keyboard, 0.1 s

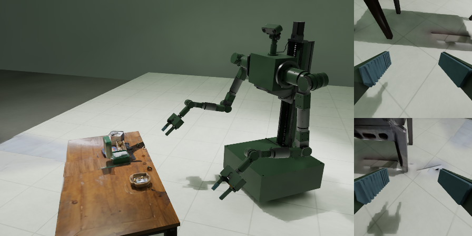R -89 907 2185, -69 67 -27, -35 1 94, 86. L 225 970 1466, -70 67 -25, -35 -3 94, 86. Base. Head 0 30. Camera 866, 0 34 94, 100 0 0

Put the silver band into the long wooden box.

R> r7 x1 L> r7
